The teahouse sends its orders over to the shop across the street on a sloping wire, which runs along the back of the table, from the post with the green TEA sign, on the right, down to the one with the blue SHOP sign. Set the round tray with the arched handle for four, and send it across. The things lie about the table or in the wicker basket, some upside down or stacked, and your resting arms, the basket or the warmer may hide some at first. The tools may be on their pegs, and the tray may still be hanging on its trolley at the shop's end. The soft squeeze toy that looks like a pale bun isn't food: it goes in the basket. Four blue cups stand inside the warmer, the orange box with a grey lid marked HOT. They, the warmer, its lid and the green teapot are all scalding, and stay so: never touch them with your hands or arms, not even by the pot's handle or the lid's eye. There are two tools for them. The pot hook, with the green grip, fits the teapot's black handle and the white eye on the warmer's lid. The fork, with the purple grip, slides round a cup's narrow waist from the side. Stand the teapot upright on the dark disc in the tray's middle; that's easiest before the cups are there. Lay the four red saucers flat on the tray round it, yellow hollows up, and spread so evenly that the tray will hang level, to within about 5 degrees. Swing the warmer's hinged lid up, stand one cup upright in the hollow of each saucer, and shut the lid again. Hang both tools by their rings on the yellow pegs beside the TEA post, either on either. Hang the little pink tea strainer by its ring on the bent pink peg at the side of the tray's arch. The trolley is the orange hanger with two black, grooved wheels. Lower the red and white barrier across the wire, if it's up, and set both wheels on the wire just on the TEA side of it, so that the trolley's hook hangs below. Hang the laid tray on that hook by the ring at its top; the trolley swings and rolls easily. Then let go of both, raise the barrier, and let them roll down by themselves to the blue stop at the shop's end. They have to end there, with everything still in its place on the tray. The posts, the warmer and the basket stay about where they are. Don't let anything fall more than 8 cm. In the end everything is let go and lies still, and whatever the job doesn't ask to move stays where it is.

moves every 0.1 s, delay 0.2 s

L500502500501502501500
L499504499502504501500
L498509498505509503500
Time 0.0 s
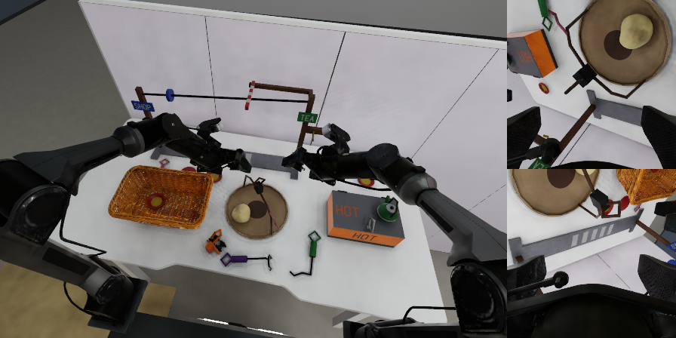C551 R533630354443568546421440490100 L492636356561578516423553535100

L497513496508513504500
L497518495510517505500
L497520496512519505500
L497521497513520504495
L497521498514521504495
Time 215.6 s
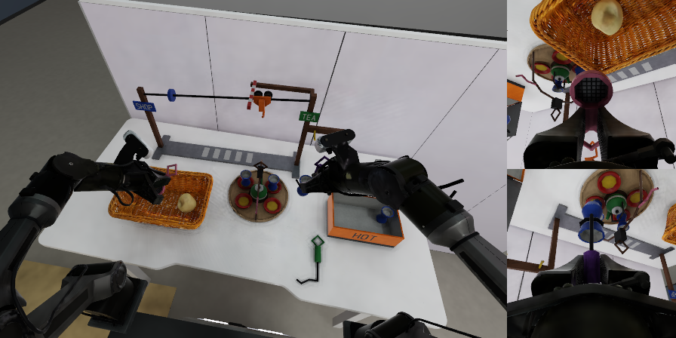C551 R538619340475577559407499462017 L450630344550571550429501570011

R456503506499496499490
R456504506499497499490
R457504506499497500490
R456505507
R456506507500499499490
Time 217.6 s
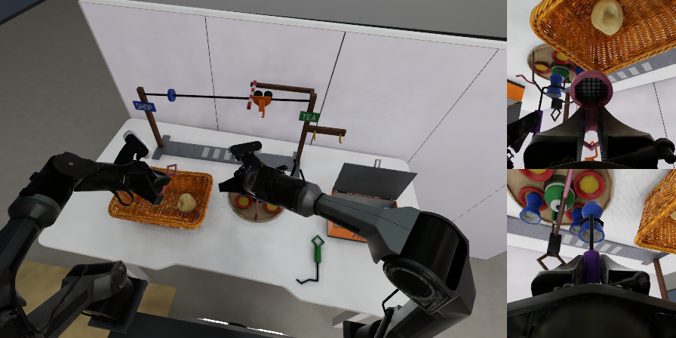C551 R499643353483577561404499474017 L450630344550571550429501570011

R499515502
R499515502499500499490
R500516501
R500516501
R499514501
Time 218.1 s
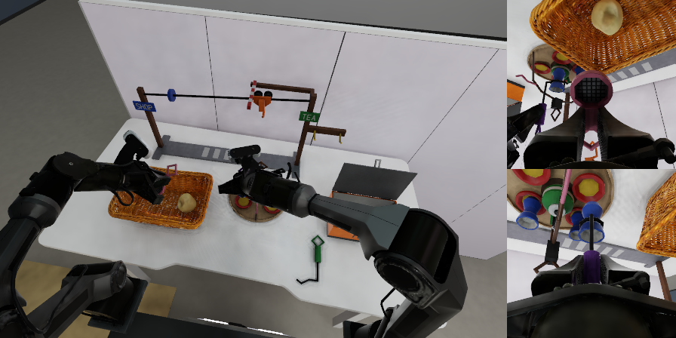C551 R499647354483577561403499475017 L450630344550571550429501570011

R499511500
R500509499
R500508499
R500508499
R500508499
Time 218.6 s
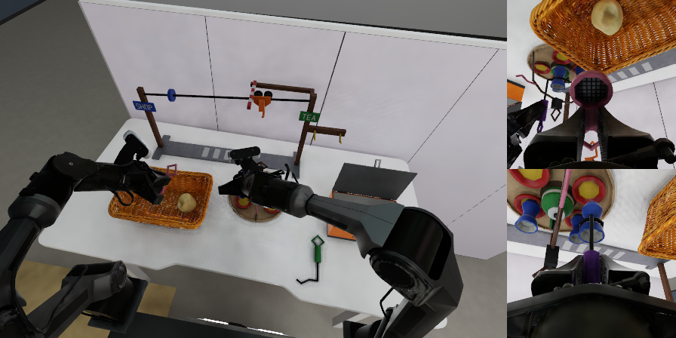C551 R498648354483577561403499475017 L450630344550571550429501570011

R500507499
R500504499
hold
hold
hold
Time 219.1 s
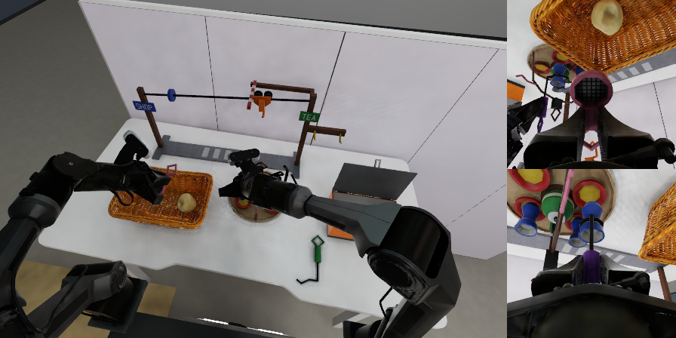C551 R499650354484578561403500474017 L450630344550571550429501570011

R500505500
R499510501
R499517501
R500521502
R500518501
R500514501
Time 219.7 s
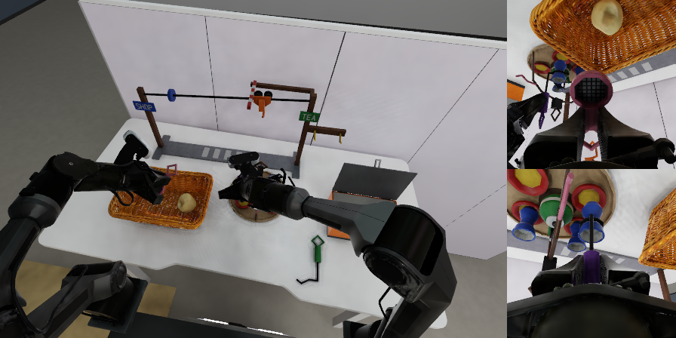C551 R498656354484578561403500474017 L450630344550571550429501570011

R500510501
R500509501
R501507501
R501504500
R501502500
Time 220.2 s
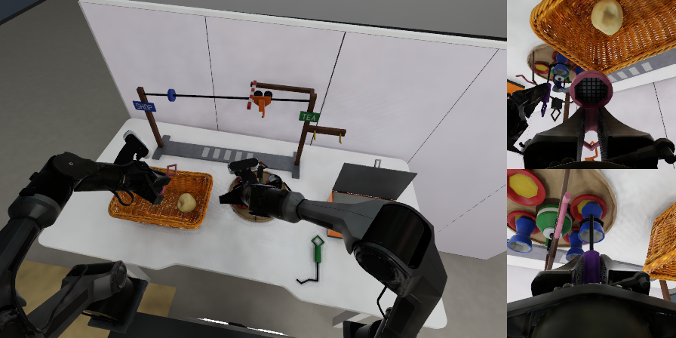C551 R498660355483578561404500474017 L450630344550571550429501570011

R502502500
R501502499
R501502499
R501501494
R501500489
R504500484
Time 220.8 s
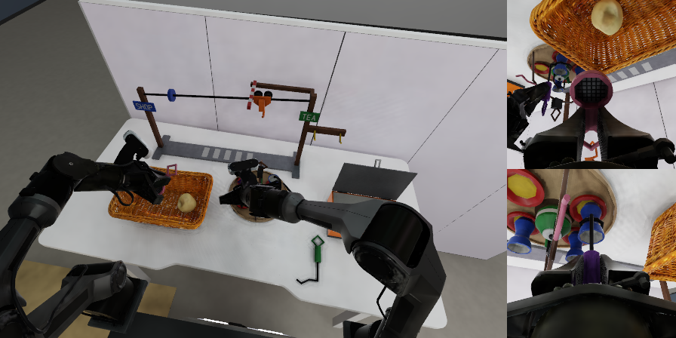C551 R498660354483578561403500474017 L450630344550571550429501570011

R503497480
R504494480
R504493480
R503493484
R503493487
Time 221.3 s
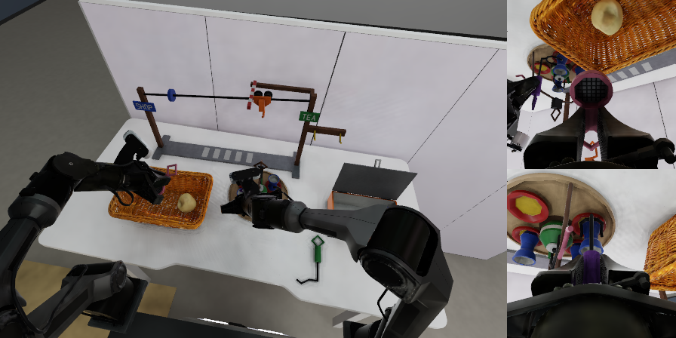C551 R500662346484578560403500474017 L450630344550571550429501570011

R503490492
R503488495
R503478495
R503469492501499500490
R503457485501494500490
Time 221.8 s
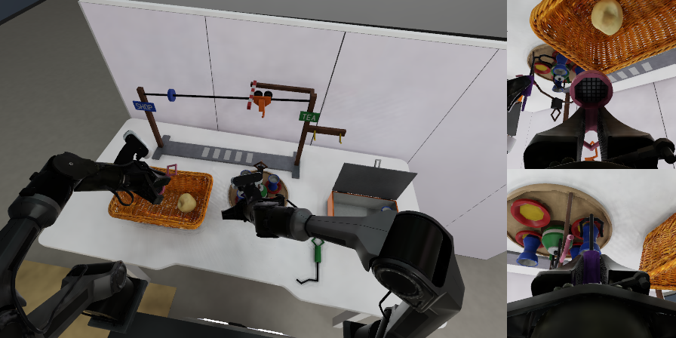C551 R501660344483578561403499474017 L450630344550571550429501570011

R501448480501490500490
R508449476501487500490
R515455473500485500490
R528471477499488499490
R537484482499491499490
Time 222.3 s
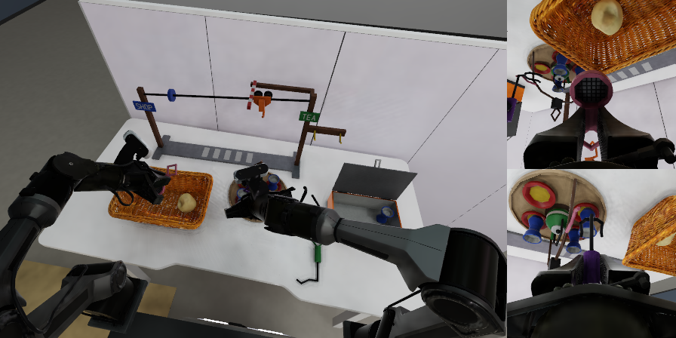C551 R504641335474577558408500460017 L450630344550571550429501570011

R539492487499494499490
R538494490500497500490
R537494492
R539495493
R529495495
